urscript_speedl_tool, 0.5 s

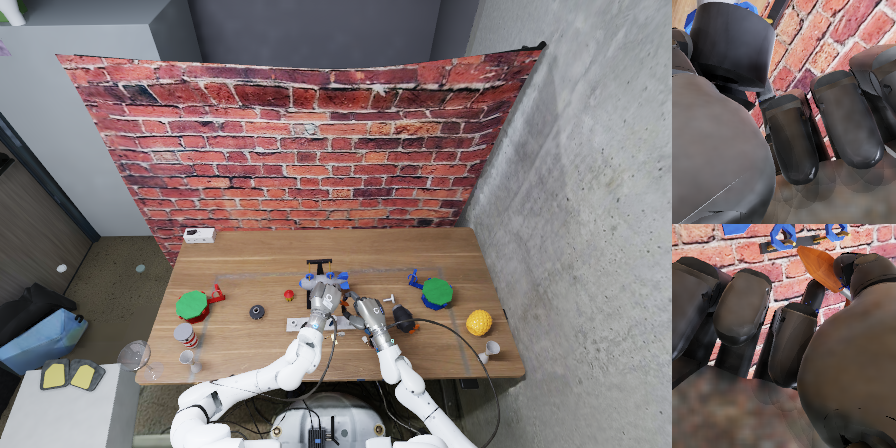R 19 1113 582, -62 58 53, -27 47 -84, 12, tips -60 -152 226, -59 -173 226, -30 -140 134, -6 -137 140, 10 -146 127. L -34 1070 583, -22 82 53, 16 -51 85, 53, tips -65 140 220, -65 207 220, -28 154 120, -7 157 116, 12 162 110. Camera 1339, -1 76 65, 100 1 0

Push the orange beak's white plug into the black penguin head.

speedl(in_tool([-0.012, -0.002, 0.002, 0.00, 0.00, 0.00]), a=5) # right
rq_move(255) # right
set_thumb([0.000, 0.000, 0.000]) # right
set_index([0.000, 0.000, 0.000]) # right
set_middle([0.000, 0.000, 0.000]) # right
set_ring([0.000, 0.000, 0.000]) # right
set_little([0.000, 0.000, 0.000]) # right
speedl(in_tool([-0.001, 0.000, 0.000, 0.00, 0.00, 0.00]), a=5) # left
rq_move(232) # left
set_thumb([0.000, 0.000, 0.000]) # left
set_index([0.000, 0.000, 0.000]) # left
set_middle([0.000, 0.000, 0.000]) # left
set_ring([0.000, 0.000, 0.000]) # left
set_little([0.000, 0.000, 0.000]) # left
